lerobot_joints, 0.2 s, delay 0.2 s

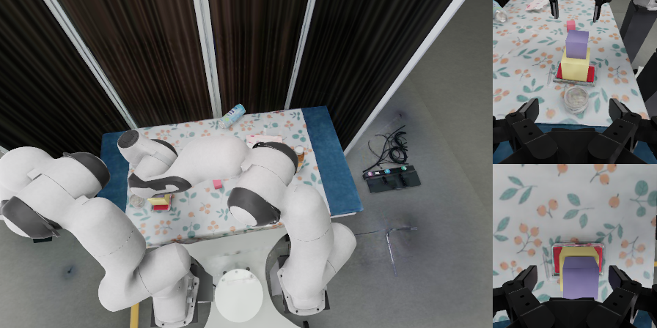R joints 38 28 19 -102 -12 128 110, 374 285 167, 0 -1 -100, -100 5 0, 85. L joints 23 25 34 -113 -40 86 115, 357 523 174, 5 -77 -63, -100 -8 2, 85. Camera -92 -37 1173, 46 -3 -89, -8 -100 -1
{"right_j1.pos": 37.8, "right_j2.pos": 27.9, "right_j3.pos": 19.5, "right_j4.pos": -101.9, "right_j5.pos": -11.6, "right_j6.pos": 127.6, "right_j7.pos": 110.4, "right_grip.pos": 100, "left_j1.pos": 22.5, "left_j2.pos": 25.4, "left_j3.pos": 34.0, "left_j4.pos": -113.3, "left_j5.pos": -39.6, "left_j6.pos": 85.8, "left_j7.pos": 114.6, "left_grip.pos": 100}

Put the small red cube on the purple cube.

{"right_j1.pos": 27.3, "right_j2.pos": 12.1, "right_j3.pos": 19.3, "right_j4.pos": -121.7, "right_j5.pos": -5.1, "right_j6.pos": 132.9, "right_j7.pos": 97.8, "right_grip.pos": 99, "left_j1.pos": 6.1, "left_j2.pos": -0.1, "left_j3.pos": 31.2, "left_j4.pos": -140.6, "left_j5.pos": -34.7, "left_j6.pos": 114.1, "left_j7.pos": 96.8, "left_grip.pos": 100}
